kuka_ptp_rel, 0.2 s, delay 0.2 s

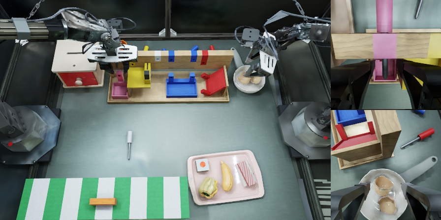R joints -59 -16 51 25 38 -61, 215 -277 76, 12 39 -91, 96 -26 2, 53. L joints 31 4 25 8 56 -63, 203 175 88, 15 -1 -99, -1 -100 1, 34. Camera -289 26 770, 44 -1 -90, -2 -100 1

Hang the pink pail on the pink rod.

R: GRIP(52.3)
L: PTP_REL {A1 0.10, A2 0.48, A3 0.67, A4 0.16, A5 -1.12, A6 -0.17}
L: GRIP(34.3)
